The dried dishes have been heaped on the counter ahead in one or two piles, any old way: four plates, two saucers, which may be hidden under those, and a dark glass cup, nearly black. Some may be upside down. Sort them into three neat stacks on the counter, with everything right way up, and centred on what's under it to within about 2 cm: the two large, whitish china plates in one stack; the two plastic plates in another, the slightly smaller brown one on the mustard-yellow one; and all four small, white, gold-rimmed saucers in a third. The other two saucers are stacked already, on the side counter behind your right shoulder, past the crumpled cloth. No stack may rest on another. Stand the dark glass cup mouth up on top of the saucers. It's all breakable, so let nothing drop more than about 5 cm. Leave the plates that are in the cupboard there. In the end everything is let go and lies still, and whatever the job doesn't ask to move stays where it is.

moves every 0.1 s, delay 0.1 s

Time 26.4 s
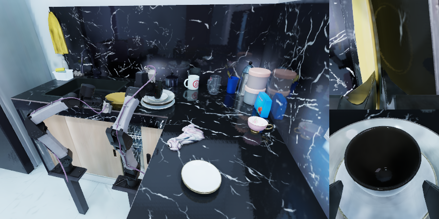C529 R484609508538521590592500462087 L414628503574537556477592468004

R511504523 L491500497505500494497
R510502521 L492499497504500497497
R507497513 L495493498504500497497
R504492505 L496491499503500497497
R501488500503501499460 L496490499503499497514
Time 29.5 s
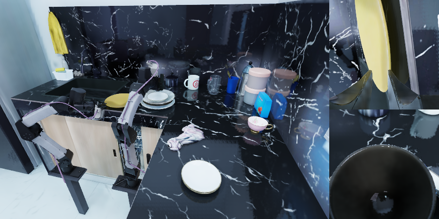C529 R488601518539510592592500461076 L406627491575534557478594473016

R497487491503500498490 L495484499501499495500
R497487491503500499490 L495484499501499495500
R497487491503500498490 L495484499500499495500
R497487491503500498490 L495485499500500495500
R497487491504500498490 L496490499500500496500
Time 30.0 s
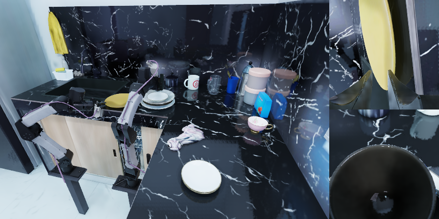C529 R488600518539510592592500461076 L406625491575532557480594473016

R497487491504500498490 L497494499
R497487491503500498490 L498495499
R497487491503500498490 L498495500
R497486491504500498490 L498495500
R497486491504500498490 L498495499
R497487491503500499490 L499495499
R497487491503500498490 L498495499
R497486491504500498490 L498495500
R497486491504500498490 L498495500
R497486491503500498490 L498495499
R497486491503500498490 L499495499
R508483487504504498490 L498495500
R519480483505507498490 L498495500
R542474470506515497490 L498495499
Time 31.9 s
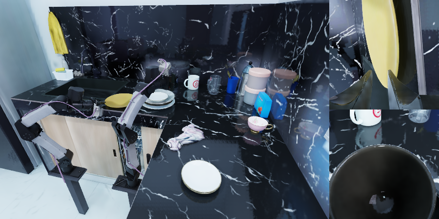C529 R514594502565504576576500435076 L405624491575532558481594474016

R559493436501526499490 L498495500
R555493432501526499490 L498495499
R549492427501526498490 L498495499
R544492424501526498490 L498495499
R538493420501526498490 L498495500
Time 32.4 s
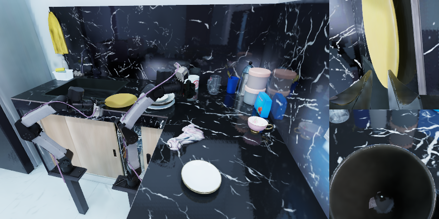C529 R539595475588506547547500412076 L405624491575532558481594474016

R534494418501526499490 L498495500
R529496416500526499490 L499495500
R524496415500526499490 L499496499
R516496413500526499490 L499496499
R511495411500526499490 L499496500
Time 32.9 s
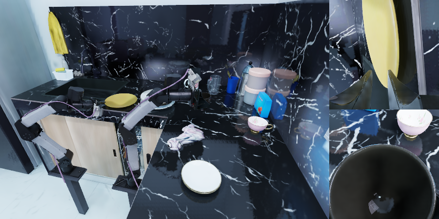C529 R553597441599508512512499401076 L405624491575532558481594474016

R504496410500526499490 L499496500
R499496410500526499490 L499496500
R491496411500526499490 L499496500
R486496411500526499490 L499496499
R479497412500526499490 L499496499
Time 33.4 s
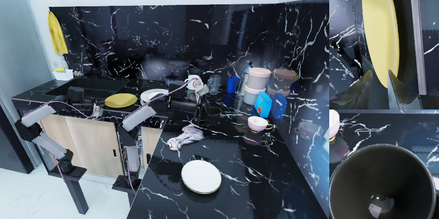C529 R555598404596509475475499403076 L405624491576531558481595474016

R474497413501526499490 L499496500
R466497415501526499490 L500497500
R462497417500526499490 L500497499
R455500422500526500490 L500497499
R449502427501525500490 L500497500
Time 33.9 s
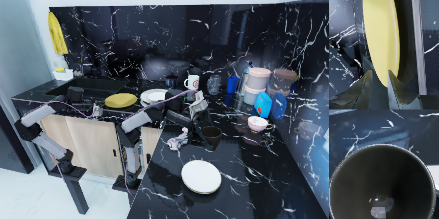C529 R543600367580511442441499419076 L405623491576531558481595473016

R447513432502525501490 L500497500
R446522436503524502490 L500497500
R444530444504522503490 L500497499
R439529451504521502490 L500497499
R442524465503518500490 L500497500
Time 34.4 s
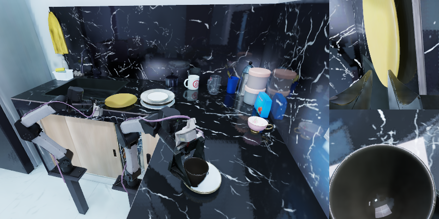C529 R523614338555521419418498443076 L405623491576531558481595473016

R449519475501516499490 L500497500
R466512489499510498490 L500497500
R479506497498505497490 L500497500
R487500502497502497490 L500497500
R489497503497502497490 L500497499
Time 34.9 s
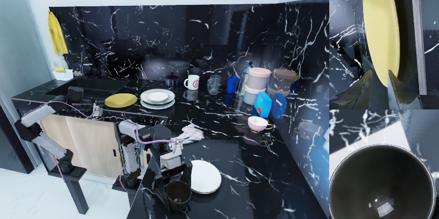C529 R510626328542525413410499456076 L405623491576531558481595473016

R491497503 L500497499
R492497501 L500498500
R492497500
R492497500
R493497500
R493497500
R493497500
R492497500
R492497500
R493497500
R494497500
R494497500
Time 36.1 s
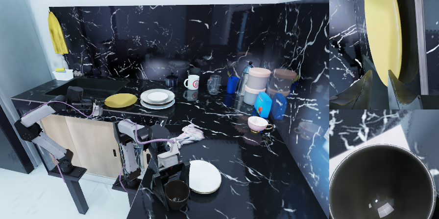C529 R509626329542522412410500457076 L405623491576530558482595474016

R494497500
R494497500
R494497500
R495497500
R495497500
R495497500
R495497500
R495497500
R496497500
R497497501
R498497501
R498497501
R498497502
R498497502
R499497501
R499497501
R499497501
R499497501
R499497501
R499497501
R499497501500500500514
R499497501500500500512
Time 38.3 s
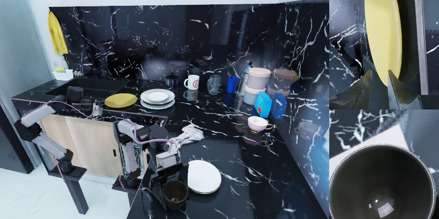C529 R508626329541522412409500458076 L405623491576530558482595474016

R500497501500500500511
R501497500
R501497500
R501497499
R497495509
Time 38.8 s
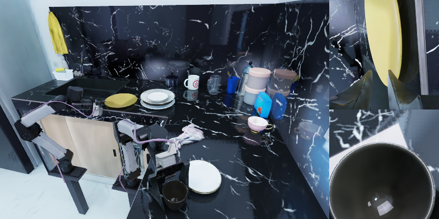C529 R508626329541523412409500458087 L405623491576530558482595474016

R492494519
R488493528
R487494532
R495495536501497499500
R501494538503496499500
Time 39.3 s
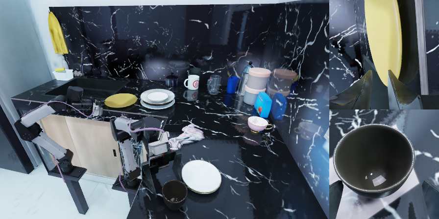C529 R501622338540521411409500459087 L405623491576530558482595474016

R523489545507489495500
R542481550509483491500
R553471559511479485500
R556473564514477484500
R557481571518474485493
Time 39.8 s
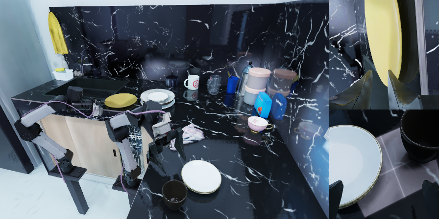C529 R510615360557525422418510444087 L405623491576530558482595474016

R557487576520473487493
R551493583523472488488
R544496588524471490492
R533497592526471492487
R525496596526471494491
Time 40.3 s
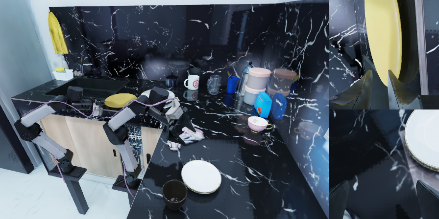C529 R526610392584530454445536424071 L405623491576530558482595474016

R514497597527472497487
R507498596527472499491
R497497594526473502487
R488497593526473505491
R479496589525473507487
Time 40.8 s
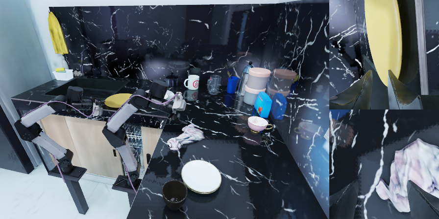C529 R527609430594535498475561424051 L405623491576530558482595474016

R473496586525473509491
R465497582524473512487
R458497579522473514492
R450498572521474516488
R444499567519474518492
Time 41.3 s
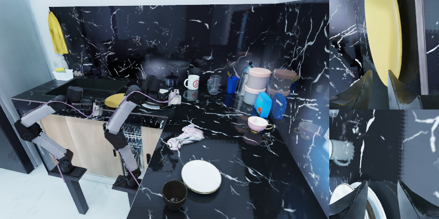C529 R512608461582540541492578438031 L405623491576530558482595474016

R436502560517474521500
R430502555515474522500
R437504546511478521500
R447508539506482520500
R471513535500489517500
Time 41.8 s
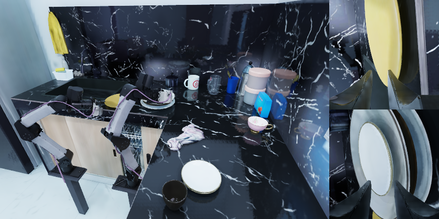C529 R487609482552547571492586450025 L405623491576530558482595474016

R490516534495494513500
R501513528496497509500
R502508519497499505500
R500502509
R499500507
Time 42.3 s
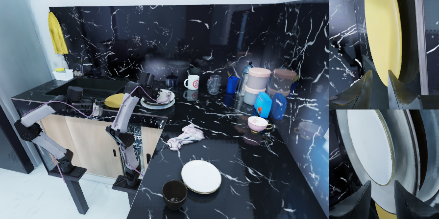C529 R482613490541555573484583447025 L405623491576530558482595474016

R500502507
R500503508
R500503508
R500503508
R500503508
R500503508
R501503507
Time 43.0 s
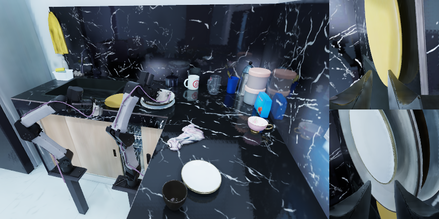C529 R482613491541555573484583447025 L405623491576530558482595474016

R501502504
hold
hold
hold
R500504503498499501500
R502508506496499501500
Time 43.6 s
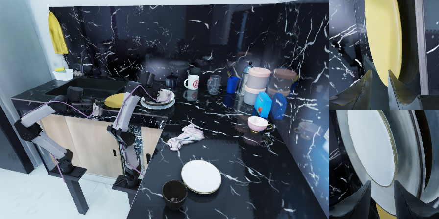C529 R482614492540556572483582446025 L405623491576530558482595474016

R503512508494499502500
R504514509494500502500
R504514508496500500500
R503514506
R503514506
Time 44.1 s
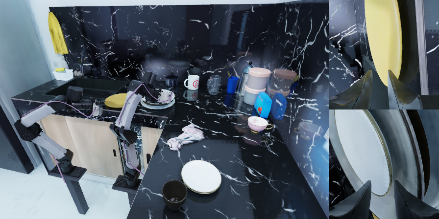C529 R483618495538561569481578441025 L405623491576530558482595474016

R502511505
R501509504
R502512506
R502511506
R502508504
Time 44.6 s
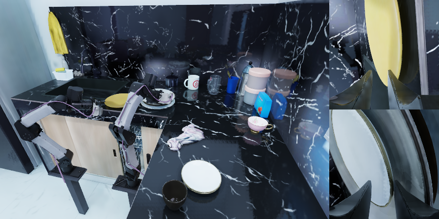C529 R484621498539560570482579442024 L405623491576530558482595474016

R502506502497500501476
R502506502498500501476
R502504503499500500491
R501504502499500500495
R501504502499500500495
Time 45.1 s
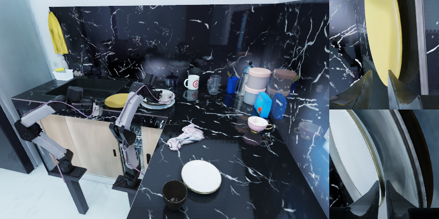C529 R484621498538561569482579441007 L405623491576530558482595474016

R501504502499500500495
R501494501503500499495
R501483500508500497495
R500473499512500496495
R498467496514500495495
R495462493516499496495
R495457490518499495495
